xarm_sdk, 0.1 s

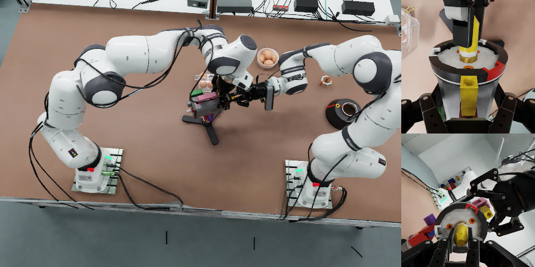R 294 -104 214, -34 94 5, 50 13 86, 25. L 266 -36 234, -12 24 -96, -92 -38 2, 75. Camera -302 10 1276, 36 1 -93, 6 -100 1
right.set_servo_cartesian([293.5, -104.1, 214.2, 86.7, -30.7, -158.6])
right.set_gripper_position(242)
left.set_servo_cartesian([265.8, -35.8, 233.7, 178.7, 15.8, -67.9])
left.set_gripper_position(723)

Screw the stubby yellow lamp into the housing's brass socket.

right.set_servo_cartesian([293.5, -104.3, 214.4, 86.7, -29.2, -158.8])
right.set_gripper_position(0)
left.set_servo_cartesian([272.7, -41.9, 212.8, 179.4, 15.8, -67.7])
left.set_gripper_position(331)
